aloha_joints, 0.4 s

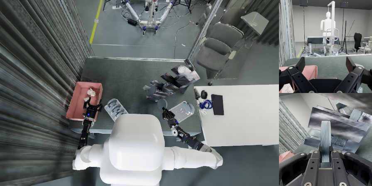R joints 3 -56 46 -108 10 1 -29, 364 -243 177, 91 41 -9, 29 -78 -55, 15. L joints 10 21 4 -93 -66 -12 13, 436 319 210, 97 -19 13, -19 -98 1, 89. Camera -15 -25 1223, 44 -1 -90, 1 -100 2
[0.182, 0.361, 0.066, -1.626, -1.160, -0.209, 0.222, 1.00, 0.060, -0.975, 0.796, -1.890, 0.183, 0.026, -0.499, 0.17]

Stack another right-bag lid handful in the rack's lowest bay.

[0.182, 0.361, 0.066, -1.626, -1.160, -0.209, 0.222, 0.99, 0.088, -0.805, 0.755, -2.017, 0.146, 0.170, -0.491, 0.00]
